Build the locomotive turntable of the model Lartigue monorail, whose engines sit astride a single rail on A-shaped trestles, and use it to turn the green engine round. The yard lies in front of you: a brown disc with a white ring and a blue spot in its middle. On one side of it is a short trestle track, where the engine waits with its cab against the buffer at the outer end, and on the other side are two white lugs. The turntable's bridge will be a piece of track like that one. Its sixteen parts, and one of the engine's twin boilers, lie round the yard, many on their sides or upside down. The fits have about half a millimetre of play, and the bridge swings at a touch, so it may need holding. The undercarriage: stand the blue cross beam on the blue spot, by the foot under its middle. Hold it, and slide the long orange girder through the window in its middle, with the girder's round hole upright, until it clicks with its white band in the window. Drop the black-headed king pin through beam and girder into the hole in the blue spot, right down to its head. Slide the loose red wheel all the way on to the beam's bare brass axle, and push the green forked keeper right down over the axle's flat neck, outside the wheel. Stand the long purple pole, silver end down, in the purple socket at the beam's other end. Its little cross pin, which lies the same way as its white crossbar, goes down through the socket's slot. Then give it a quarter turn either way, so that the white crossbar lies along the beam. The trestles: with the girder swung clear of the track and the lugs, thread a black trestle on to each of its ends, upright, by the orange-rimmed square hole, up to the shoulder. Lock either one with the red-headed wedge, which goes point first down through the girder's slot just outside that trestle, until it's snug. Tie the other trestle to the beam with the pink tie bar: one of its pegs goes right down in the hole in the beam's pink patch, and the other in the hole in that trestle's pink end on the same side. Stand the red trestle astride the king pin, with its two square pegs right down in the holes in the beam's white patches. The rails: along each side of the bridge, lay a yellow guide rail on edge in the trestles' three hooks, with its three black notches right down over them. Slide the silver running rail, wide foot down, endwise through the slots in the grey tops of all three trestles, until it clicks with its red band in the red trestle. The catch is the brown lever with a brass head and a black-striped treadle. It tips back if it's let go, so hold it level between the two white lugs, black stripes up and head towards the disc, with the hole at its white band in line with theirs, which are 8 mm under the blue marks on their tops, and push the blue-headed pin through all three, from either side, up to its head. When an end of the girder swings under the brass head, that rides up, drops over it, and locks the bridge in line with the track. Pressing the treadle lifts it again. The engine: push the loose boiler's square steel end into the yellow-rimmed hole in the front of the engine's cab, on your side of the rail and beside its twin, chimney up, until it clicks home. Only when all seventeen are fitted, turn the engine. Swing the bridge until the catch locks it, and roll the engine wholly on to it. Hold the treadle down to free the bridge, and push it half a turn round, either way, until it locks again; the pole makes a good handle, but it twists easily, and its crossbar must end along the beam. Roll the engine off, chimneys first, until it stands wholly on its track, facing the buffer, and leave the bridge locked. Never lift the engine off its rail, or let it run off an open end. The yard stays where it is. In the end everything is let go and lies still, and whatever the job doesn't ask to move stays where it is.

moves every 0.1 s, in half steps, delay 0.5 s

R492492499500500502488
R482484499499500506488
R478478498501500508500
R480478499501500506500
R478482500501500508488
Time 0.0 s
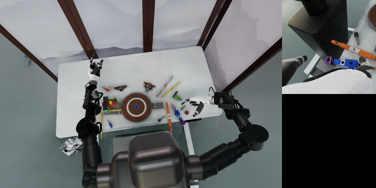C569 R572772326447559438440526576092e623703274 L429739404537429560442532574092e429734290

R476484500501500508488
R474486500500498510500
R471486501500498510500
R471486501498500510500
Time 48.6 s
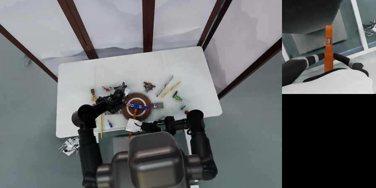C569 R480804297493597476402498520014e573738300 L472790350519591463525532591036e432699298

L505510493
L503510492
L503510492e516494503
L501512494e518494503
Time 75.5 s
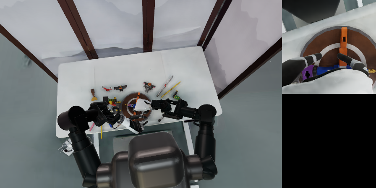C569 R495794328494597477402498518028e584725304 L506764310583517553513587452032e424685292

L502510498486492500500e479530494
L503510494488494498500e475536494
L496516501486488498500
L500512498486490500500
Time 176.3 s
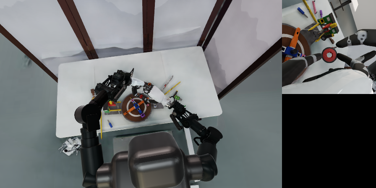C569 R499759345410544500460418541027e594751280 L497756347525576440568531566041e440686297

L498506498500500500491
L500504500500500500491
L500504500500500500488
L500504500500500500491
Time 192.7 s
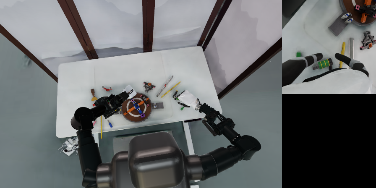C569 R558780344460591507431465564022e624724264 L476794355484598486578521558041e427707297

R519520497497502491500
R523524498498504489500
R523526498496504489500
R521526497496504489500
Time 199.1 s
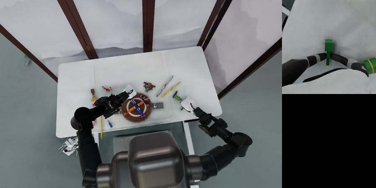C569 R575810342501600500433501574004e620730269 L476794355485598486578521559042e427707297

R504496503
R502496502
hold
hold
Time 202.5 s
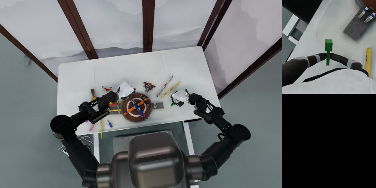C569 R553789343478593470435509576004e616726279 L482766350532594489573483566034e408701285

R471486501493500507500 L505478495500498490500
R471486503495500505500 L505482493500498490500
R471488503495500505500 L505480493502498490500
R469488501493500505500 L505482493500498490500
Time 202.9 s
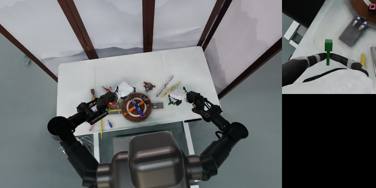C569 R549787344476591466435511575004e614727282 L483762349538592490571478567034e406700284

R469488501493500505500 L505482495500498490500
R477490502 L503490496499500494500
R480490501495500503500 L505494495499500494500
R476490500493500505500 L507492495499498492500
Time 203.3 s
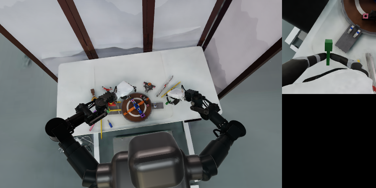C569 R544784344472588462435512575004e612727284 L485757348545589491568473568034e405700282

R471488503495500505500 L507492495500498490500
R469488501493500505500e487490518 L507494495500498490500
R469486501493500505500e487488520 L507496495500498490500
R472482508497500506500 L507494495500498490500
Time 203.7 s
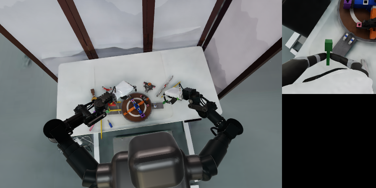C569 R539782344470586459435513575004e609728287 L486753347550586491566469568034e403700281

R471486503495500505500 L507494495500498490500
R480492501 L505496495499498494500
R478490500495500503500 L505506495499498496500
R476490500493500505500 L507510497
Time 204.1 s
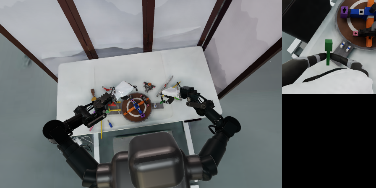C569 R534780344467583454435515574004e607727290 L488751347556582492563464569034e402701280

R471488501493500505500e485488518 L511512498499500496500
R469488501493500505500e485484518 L513512496
R470482507495500505500 L511514498499500496500
R471486505495500505500 L509514497
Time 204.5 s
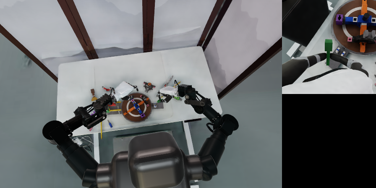C569 R530777345464580452435515574004e604726292 L489750346561579493559460570034e402702280

R471488501495500503500 L509514497499500496500
R480492501495500503500 L507510497
R478492500495500503500 L502508498
R474490500493500505500e486486514 L500504500
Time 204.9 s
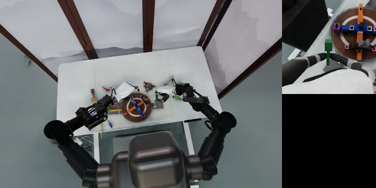C569 R524774345461576448434517574004e602725295 L491751346563577494558458570034e402704280

R470486499493500507500e483482516
R473482506495500505500 L500504498
R471486503493500505500 L500504498
R469488501493500505500
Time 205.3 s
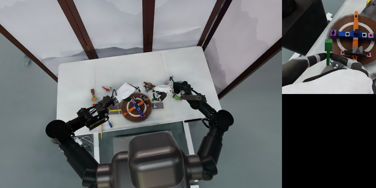C569 R520772345459573446434518573004e598724298 L493752345565576494557457570034e403706281

R469488501493500505500
R478492498495500503500
R480492499495500505500
R478490500493500505500e486484512
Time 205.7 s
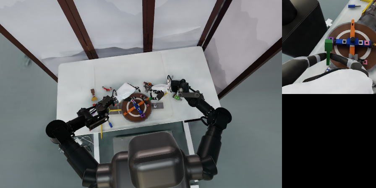C569 R515769345456568442434519573004e595722300 L493753345565576494557457570034e403706281

R476490500493500505500e484482514
R479484507495500505500
R482490501493500505500
R482494499495500505500
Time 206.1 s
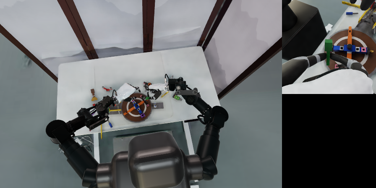C569 R510767345453565439434520572004e592722302 L493753345565576493557457570034e403706281

R484496499495500503500
R484494499
R484494499495500503500e491486507
R486494500e491486507
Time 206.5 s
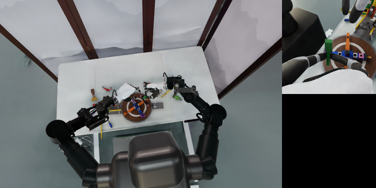C569 R507765346451559436433521571004e589720304 L493753345565576493557457570034e403706281

R491492505
R490494500497500504500
R490498500493500505500
R490498500493500505500
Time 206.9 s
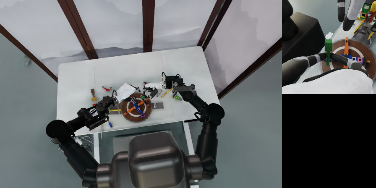C569 R504764345449556434433522571004e587720305 L493753345565576493557457570034e403706281

R488496498495500505500
R488496498495500505500e493488505
R490498498493500503500e491486507
R491492505497500504500
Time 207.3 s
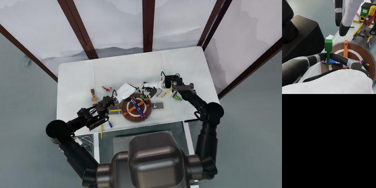C569 R502763346448554433433523571004e586718305 L493753345565576493557457570034e403706281

R490494500495500503500
R490498498493500503500
R490498500495500503500
R490496498495500505500
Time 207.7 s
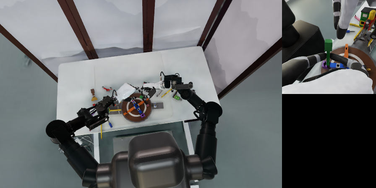C569 R501763345446549431432524570004e584718306 L493753345565576493557457570034e403706281

R494498499
Re498492502
R498502498e500492502
R498496502
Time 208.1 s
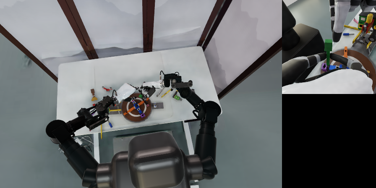C569 R499761346445545430432525569004e583717307 L493753345565576493557457570034e403706281

hold
R502504500
hold
hold
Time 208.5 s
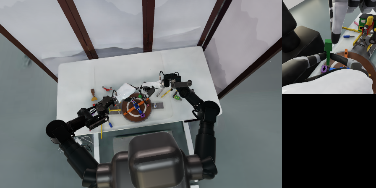C569 R499761346444543429432525568004e582717307 L493753345565576493557457570034e403706281

hold
hold
hold
L504504501
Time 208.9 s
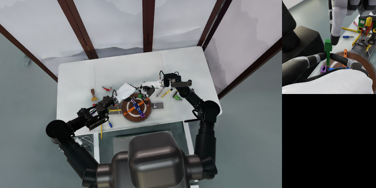C569 R498761346444543429432525569004e582716307 L493753345565576493557457570034e403706281

L508510499
L508512499
L508512499502498502500
L506510501
L509508497
L504506501500498500490
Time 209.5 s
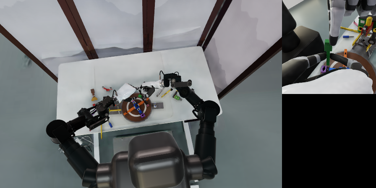C569 R498761346444543429432525569004e582716307 L493753345565576493557457570034e403706281

L503504505500500500490
L501504504500500500489
L499502504500498500493
L500502502500498500484
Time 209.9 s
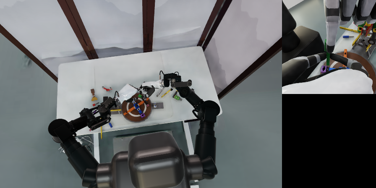C569 R498761346444543429432525569004e582716307 L495755345564576494557457570034e404708282

L500500502500500500486
L498500502500500500488
L498500502500500500488
L500500502500500500488
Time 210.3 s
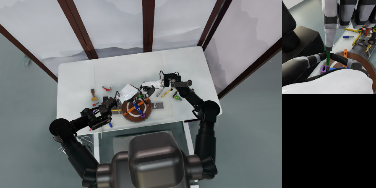C569 R498761346444543429432525569004e582716307 L496756345565576494557457570018e405708283

hold
hold
hold
hold
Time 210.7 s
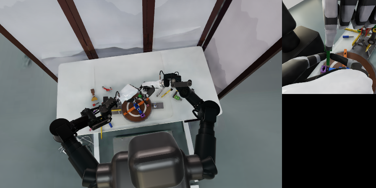C569 R498761346444543429432525569004e582716307 L496756345565576494557457570016e405708283

R500500500500500500514
R500500500500500500509
R502498500500500500515
R504494503500500500515
R502494502500500500509
R502498502
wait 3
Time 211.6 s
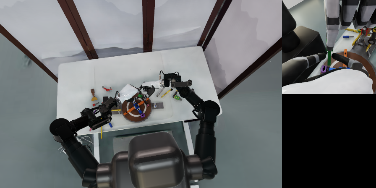C569 R499761346444543429432525569014e582716307 L496756345565576495557457570016e405708283

hold
R505494507
R508490511
R512484516
R511482518e495474505
R516484517502502500500e504472503
R522480516502504500500
